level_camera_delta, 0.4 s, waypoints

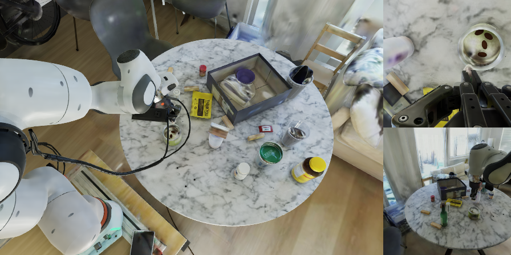R -78 777 436, 28 96 -5, -92 29 26, 8. Camera 933, 0 89 45, 100 0 0

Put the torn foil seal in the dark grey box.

R578365547503529504492
